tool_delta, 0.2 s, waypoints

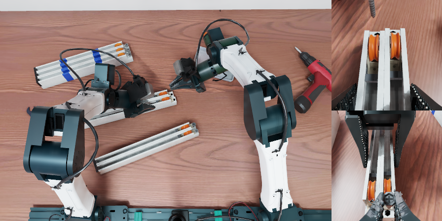R -5 813 380, -87 43 -24, -27 -1 96, 11. L -86 856 346, 75 64 19, 26 0 -97, 42. Camera 900, -4 94 34, 100 4 0

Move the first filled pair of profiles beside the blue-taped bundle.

R493498505499504499489 L500500500500500500458
